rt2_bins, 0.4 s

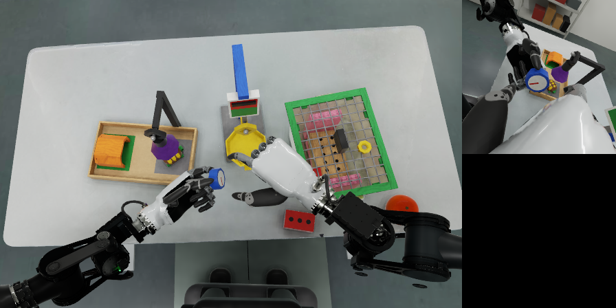R 325 12 181, 9 81 -58, 93 13 34, 62, tips 42 83 228, 51 165 223, 11 109 168, -6 123 161, -22 138 155. L 319 60 162, 25 -85 46, 49 -29 -82, 38, tips -39 92 230, -48 149 230, -16 105 170, 1 120 164, 17 134 159. Camera 160 -10 869, 29 5 -96, 1 -100 -5

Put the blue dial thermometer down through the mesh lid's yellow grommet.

0 128 131 130 132 128 126 92 128 128 128 128 128 128 128 128 128 128 128 128 128 128 128 128 128 128 128 128 128 195 128 128 128 128 128 128 128 128 128 128 128 128 128 128 128
